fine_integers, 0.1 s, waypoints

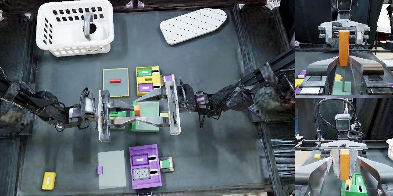R -80 2 196, 0 100 -1, 100 0 0, 45. L -79 14 156, 0 -100 3, -100 0 2, 15. Camera -279 -7 831, 34 -2 -94, -6 -100 0
-7971,222,19571,-12151,-12105,-12047,4530,-7871,1414,15555,11898,-11727,12120,1547

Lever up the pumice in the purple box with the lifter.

-7911,-52,19754,-11747,-12315,-11177,4642,-7871,1415,15544,11868,-11667,12136,0
